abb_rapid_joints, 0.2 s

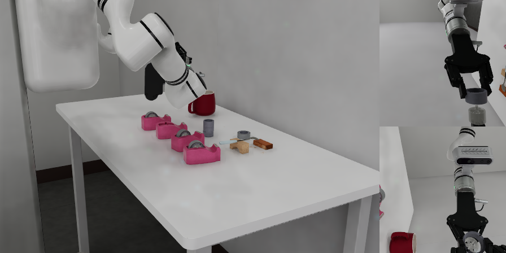R joints 25 96 35 64 9 50 -234, 358 23 243, 36 93 3, 3 -5 100, 34. L joints -16 -86 -59 -76 27 -43 202, 406 64 245, 47 -87 -17, -8 15 -99, 3. Camera -184 -1149 440, 42 86 -29, 90 -44 0
T_ROB_R: MoveAbsJ [24.9,95.6,35.5,64.4,8.6,50.5,-234.4], vmax, fine, tool0;
T_ROB_R: g_MoveTo 34.0;
T_ROB_L: MoveAbsJ [-15.9,-86.0,-59.4,-76.1,27.1,-43.2,202.0], vmax, fine, tool0;
T_ROB_L: g_MoveTo 2.9;

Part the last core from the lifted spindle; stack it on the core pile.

T_ROB_R: MoveAbsJ [24.9,95.3,35.0,64.6,9.7,49.2,-231.6], vmax, fine, tool0;
T_ROB_R: g_MoveTo 0.0;
T_ROB_L: MoveAbsJ [-12.5,-83.1,-60.8,-77.4,26.2,-46.0,202.4], vmax, fine, tool0;
T_ROB_L: g_MoveTo 0.0;
